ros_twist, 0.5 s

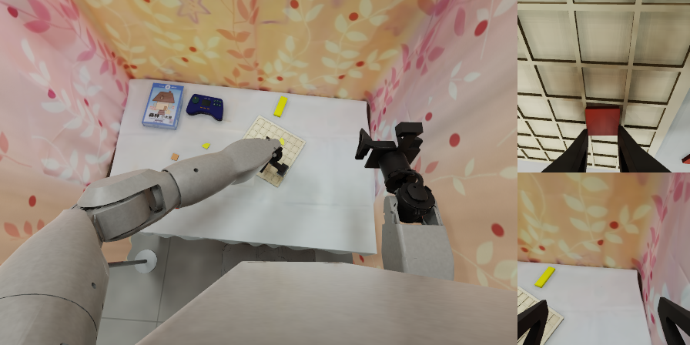R 442 -248 351, 92 -1 -38, -1 -100 0, 89. L 487 63 25, 22 17 -96, -84 53 -10, 23. Base. Head 0 74. Camera 159 59 942, 28 0 -96, 1 -100 0

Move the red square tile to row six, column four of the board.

right_twist: {linear: {x: 0.000, y: 0.000, z: 0.000}, angular: {x: 0.00, y: 0.00, z: 0.00}}
right_gripper: {position: 0.089}
left_twist: {linear: {x: -0.006, y: 0.000, z: -0.001}, angular: {x: 0.00, y: -0.01, z: 0.01}}
left_gripper: {position: 0.021}
cmd_vel: {linear: {x: 0.000, y: 0.000}, angular: {z: 0.000}}
head: {pan: 0.00, tilt: 0.00}
